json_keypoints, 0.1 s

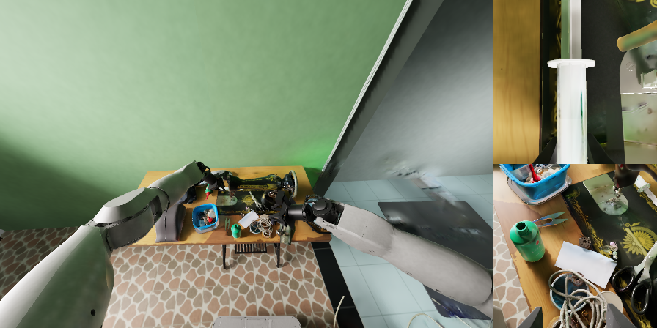R 479 -48 184, 32 72 -62, 92 -40 0, 39. L 720 196 21, 0 -57 -82, -100 0 0, 18. Base. Camera 156 61 788, 71 0 -70, 0 -100 0
{"right": {"points": [440.9, -134.7, 257.9, 451.9, -36.4, 183.7, 506.2, -60.2, 183.9]}, "left": {"points": [719.8, 264.0, 120.0, 700.8, 195.9, 21.2, 738.4, 195.8, 21.2]}, "base": [0.0, 0.0, 0.000]}

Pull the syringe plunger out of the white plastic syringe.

{"right": {"points": [441.1, -134.7, 257.6, 451.7, -36.3, 183.4, 506.8, -60.4, 183.6]}, "left": {"points": [719.2, 261.7, 117.1, 708.8, 193.5, 18.4, 728.8, 193.4, 18.4]}}
